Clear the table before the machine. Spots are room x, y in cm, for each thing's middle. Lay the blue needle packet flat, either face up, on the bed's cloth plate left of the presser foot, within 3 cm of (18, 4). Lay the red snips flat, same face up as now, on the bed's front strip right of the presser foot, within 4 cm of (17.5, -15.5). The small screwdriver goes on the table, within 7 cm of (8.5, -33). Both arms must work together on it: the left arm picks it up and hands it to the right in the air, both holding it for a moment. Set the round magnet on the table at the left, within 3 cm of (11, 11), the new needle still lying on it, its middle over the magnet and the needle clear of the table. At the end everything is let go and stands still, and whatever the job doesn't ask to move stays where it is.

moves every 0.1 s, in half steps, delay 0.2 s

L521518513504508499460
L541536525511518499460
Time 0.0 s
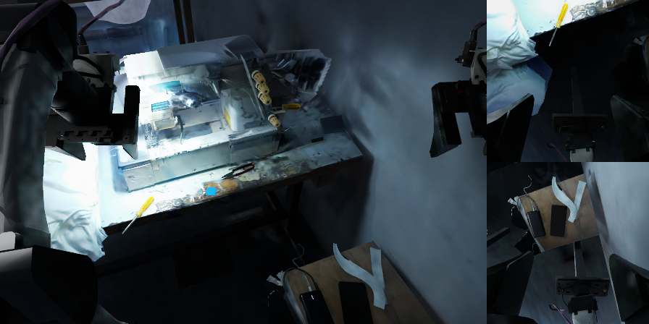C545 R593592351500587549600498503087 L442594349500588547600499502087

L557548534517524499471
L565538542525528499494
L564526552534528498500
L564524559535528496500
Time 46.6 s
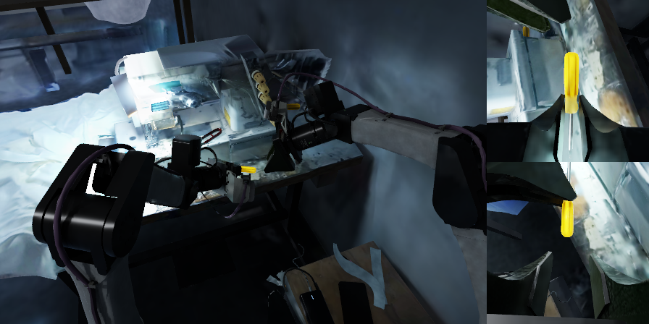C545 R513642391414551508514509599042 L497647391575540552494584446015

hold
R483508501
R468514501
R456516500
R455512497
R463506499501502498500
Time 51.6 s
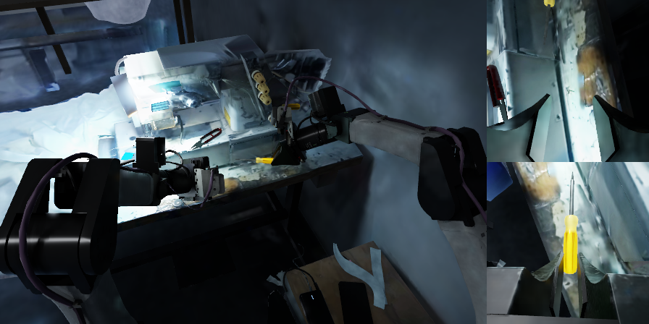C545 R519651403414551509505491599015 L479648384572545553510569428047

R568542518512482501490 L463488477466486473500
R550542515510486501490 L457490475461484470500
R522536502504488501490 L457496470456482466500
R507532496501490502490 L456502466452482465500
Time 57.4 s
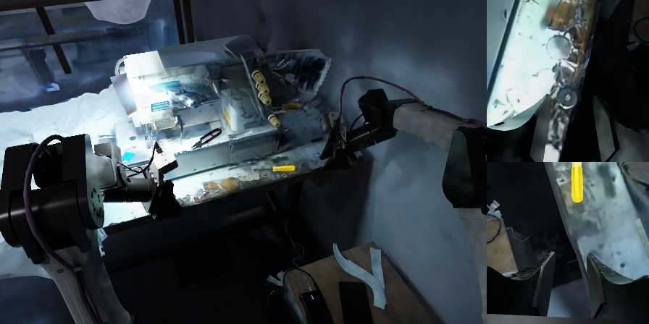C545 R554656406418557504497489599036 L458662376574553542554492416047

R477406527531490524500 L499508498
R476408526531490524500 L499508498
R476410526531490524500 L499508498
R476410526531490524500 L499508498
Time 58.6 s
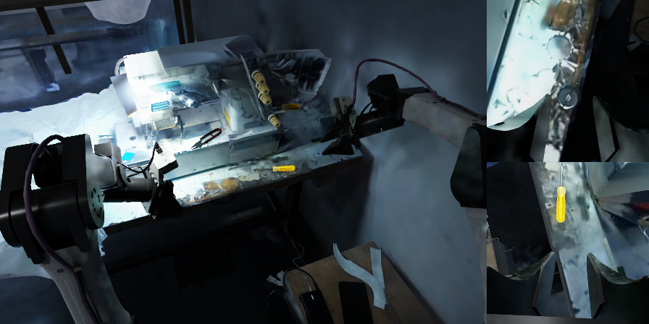C545 R552643409412547507494475597036 L458662376574553542554492416047

R502514499 L501508498
R502514499 L501508498
R502512499 L499508498
R502512499 L499508498
R501512498 L499508498
R501512498 L499508498498498501471
R501512498 L501508498498498501471
R501512498 L502508494496500501482
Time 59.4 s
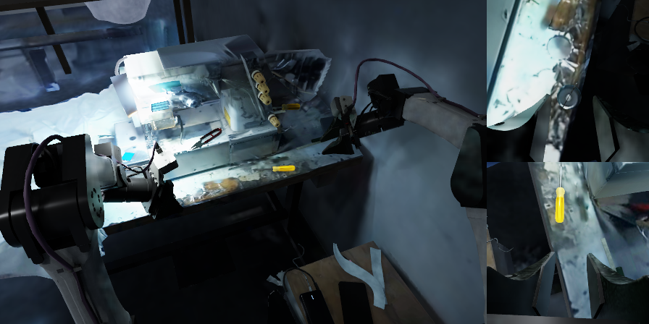C545 R552643409412547507494474596036 L458663376573553543554493416042

R501512498 L503506490494500498491
R501512498 L503506490494500498491
R501512498 L505506491494500498491
R501510498 L503482490
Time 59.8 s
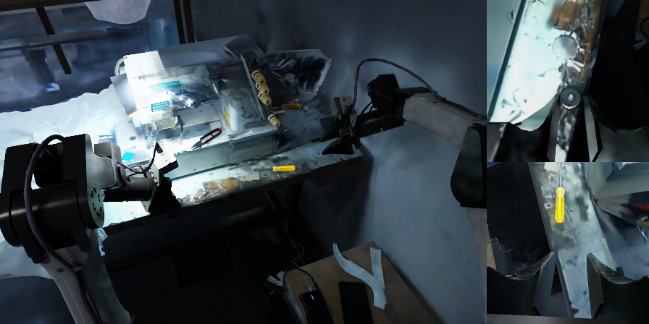C545 R552643409412547507494474596036 L457663377572553544554495416027

R500508500 L503458490496500499490
R500504500 L503434490498500499490
L504412493
L505414497506500500490
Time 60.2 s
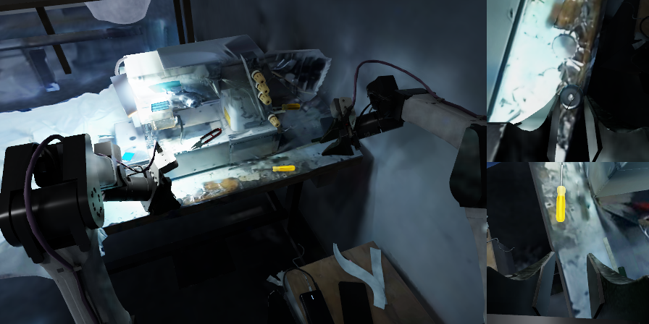C545 R552644409412547507494475597036 L457663377572554543554494416027

L505416512515502498490
L505424518518502497490
L506430521518502495490
L505430525520502496490
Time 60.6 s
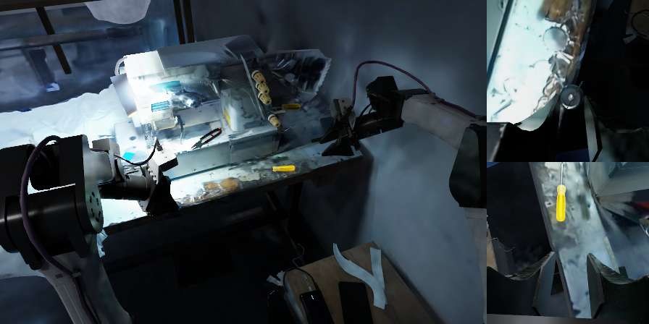C545 R552644409412547507494475597036 L457661373571559540556489418027

L507428527522504496490
L507434525522504496490
L508450517516504494490
L509472505508504494490
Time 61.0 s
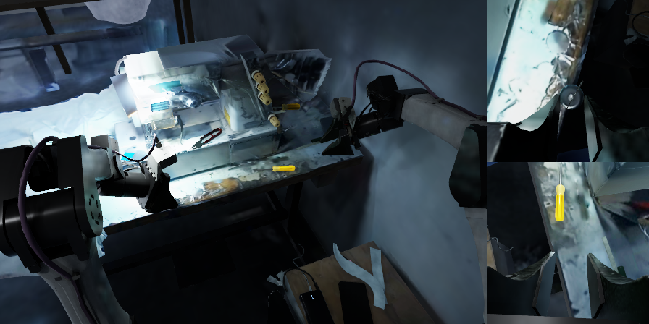C545 R552644409412547507495475597036 L456657375570558542556491418027

L508492500504502495490
L504500499
hold
hold
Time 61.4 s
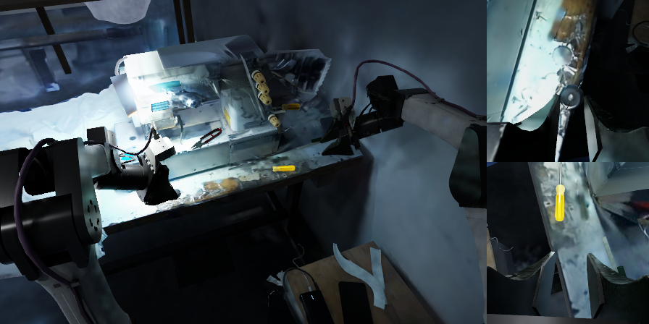C545 R552644409412547507495475597036 L457652376572554544555495416027

hold
L501504498
L499504498
L501504498
L499504498
L499504498
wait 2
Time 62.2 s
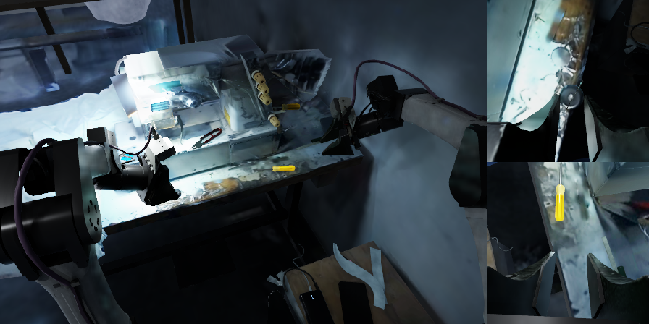C545 R552644409412547507495475597036 L458652376572554543554494416027

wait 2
L483500501502484501490
L468500501501466502490
L453498503501452502490
L437494515503444505490
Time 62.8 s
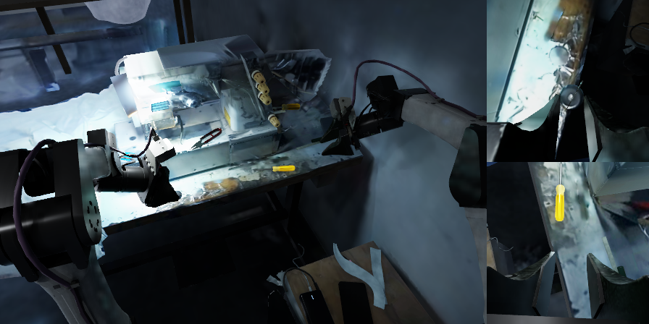C545 R552644409412547507495475597036 L458653374572553544556493418027

L426494526504440507490
L424498525503438509490
L424498525503436509490
L422496525505434510490
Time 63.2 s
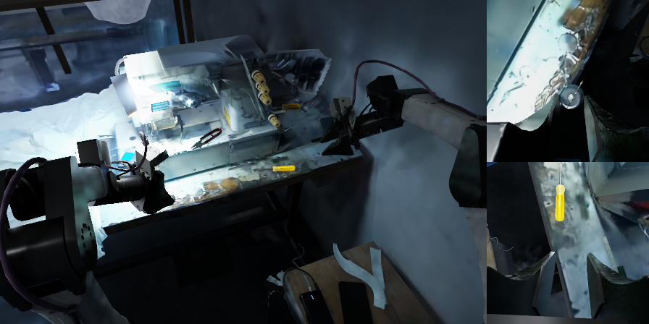C545 R552644409412547507495475597036 L453653372561554559573491432027

L417492526505434510490
L415492525507432511490
L413492524507432511490
L413494520507430511490
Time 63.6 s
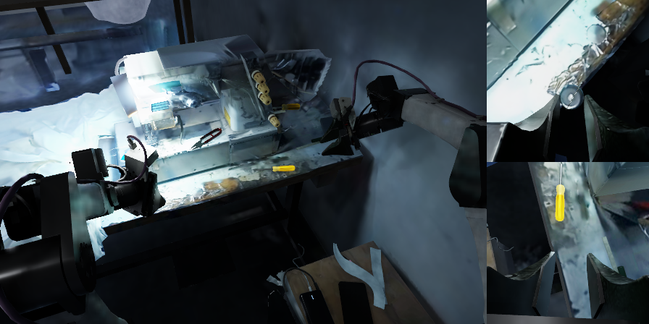C545 R552644409412547507495475597036 L447654372542556571589492454027

L411494519507430511490
L409492519507430511490
L411490519509430511490
L411488518509430511490
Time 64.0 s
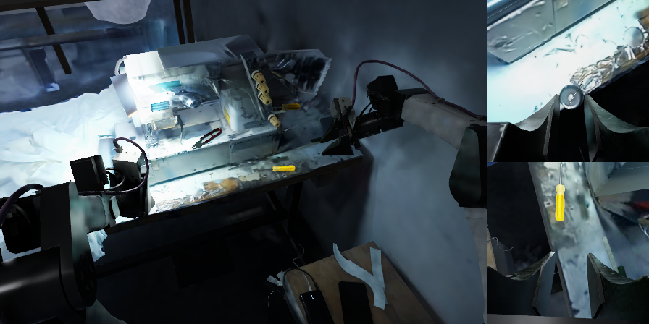C545 R552644409412547507495475597036 L439656372520558579598493481027

L411488513509430513490
L412486514511430514490
L417494513511432514490
L422504510509436513490
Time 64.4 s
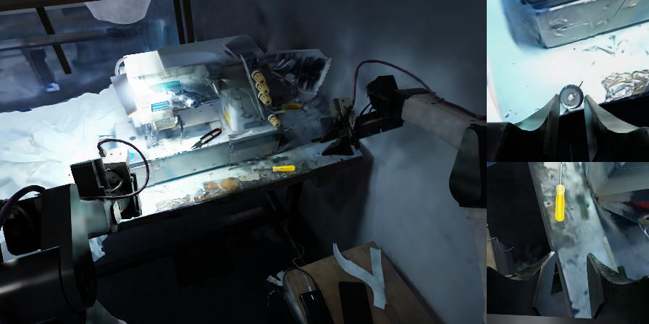C545 R552644409412547507495475597036 L430657372495559581599495509027

L433506507507448511490
L446518505505460510490
L459522505506472508490
L467522507506478508490
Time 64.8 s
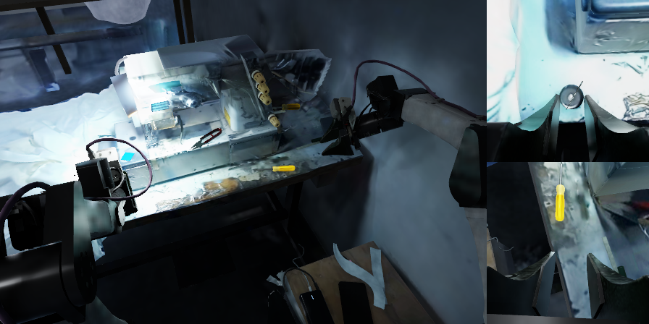C545 R552644409412547507495475597036 L423657372476557578595497532027

L470516510504484507490
L471510512505486510490
L473510513505488510490
L474514511505488510490
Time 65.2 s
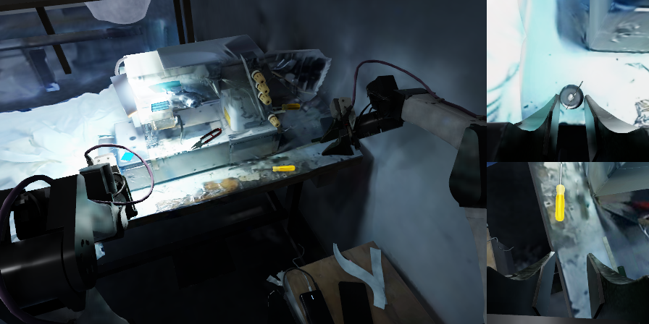C545 R552644409412547507495475597036 L422661371472558577593497537027

L477516508503488509490
L477512506503488509490
L477508506504488507490
L478508504502488507490
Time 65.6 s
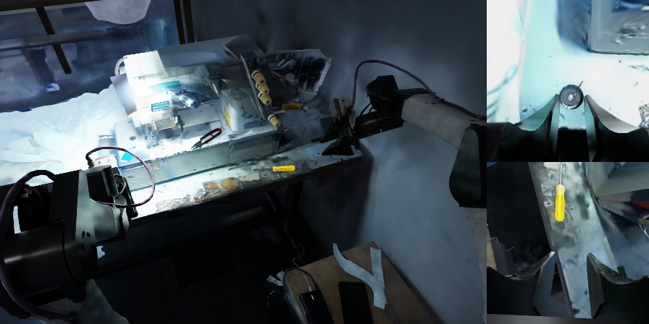C545 R552644409412547507495475597036 L421663372471557577593497537027

L478508504502488507490
L478508504502488507490
L479508502502490509490
L481508501500490506490
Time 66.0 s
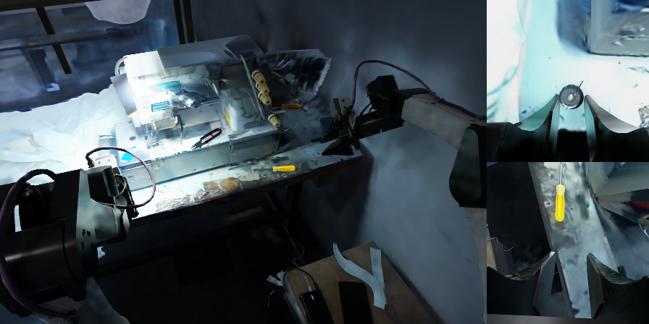C545 R552644409412547507495475597036 L421663373470555578593497538027

L487508496496494505490
L492508493495496503490
L496508493
L499508496
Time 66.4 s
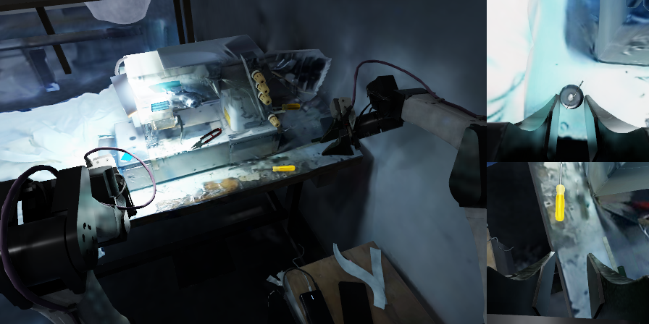C545 R552644409412547507495475597036 L419663374466553578591499541027

L501508496
L501508496
L501508496
L501506496
L501506496
L501506496
L501506496
L501506496
L501506496
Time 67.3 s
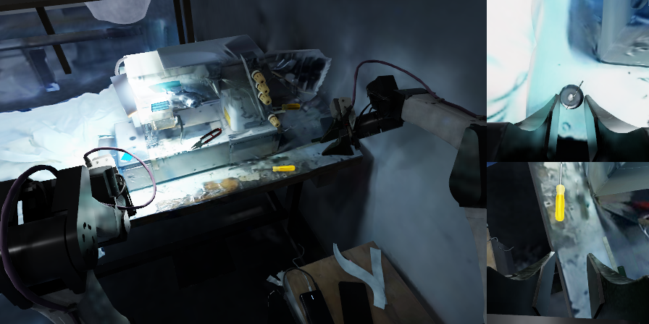C545 R552644409412547507495475597036 L418663373465553577591499542027

L501506496
L501506496
L501506496
L501506496498500499520
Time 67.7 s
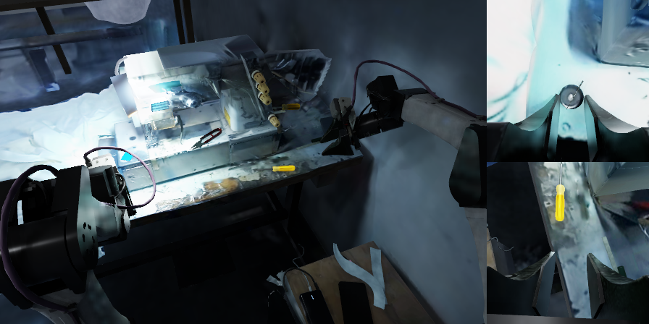C545 R552644409412547507495475597036 L418663373465553577591499542027

L501504496500500500520
L501504496500500500515
L503504497
L505504497
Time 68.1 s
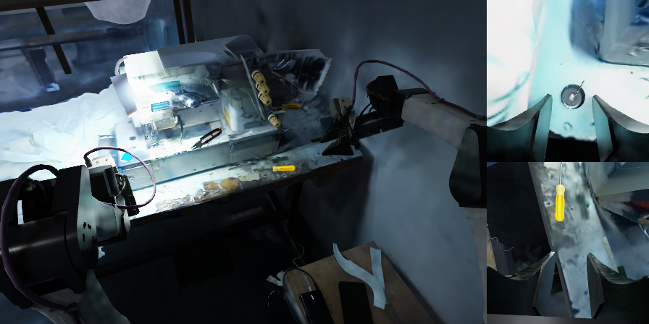C545 R552644409412547507495475597036 L418663373464554576590500543045

L505504497
L510482486
L514462475
L519440464
L522422463
L512424487510502501500
L507440504514502502500
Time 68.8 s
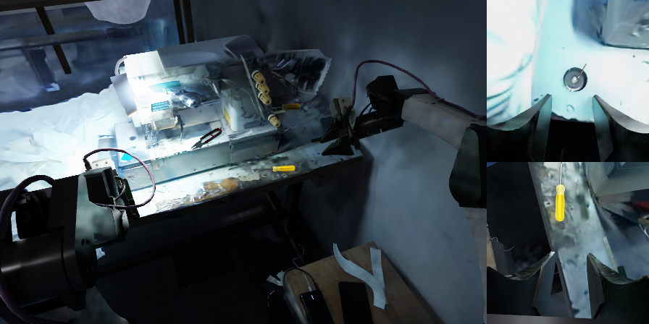C545 R552644409412547507495475597036 L420662368465559573590501543045

L503460511512500501500
L499462516514500502500
L498456522518500503500
L498452527520500504500
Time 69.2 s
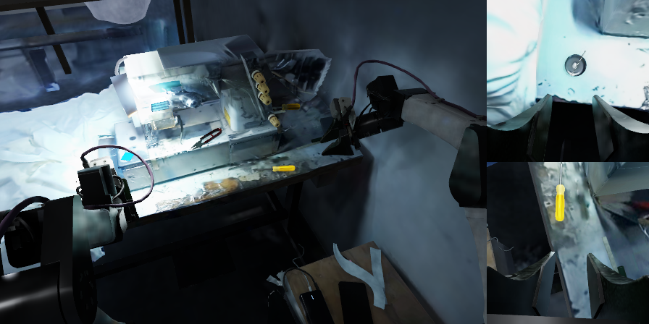C545 R552644409412547507495475597036 L421659364466561571591501542045

L496452526520500504500
L497456524519500506500
L496466522515500505500
L497476518512500503500
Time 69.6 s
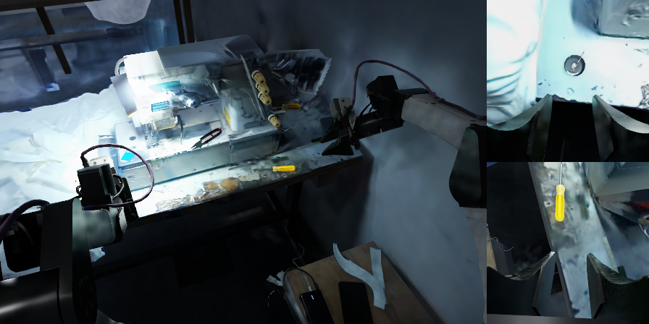C545 R552644409412547507495475597036 L421657365466559573591501542045

L497486512506500500500
L498490508
L498494506
L497494503
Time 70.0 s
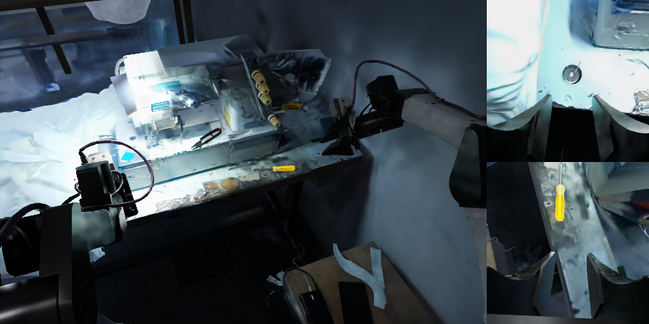C545 R552644409412547507495475597036 L421654366465556575591500542045

L497494503
L497494503
L499496504
L500498500
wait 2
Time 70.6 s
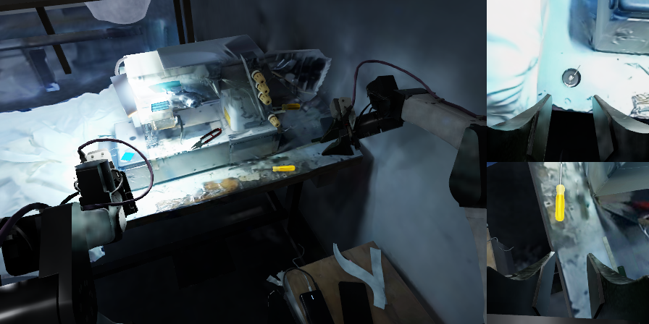C545 R552644409412547507495475597036 L421653367465555576591500542045

L501504498
L501504498
L501504498
L502504499
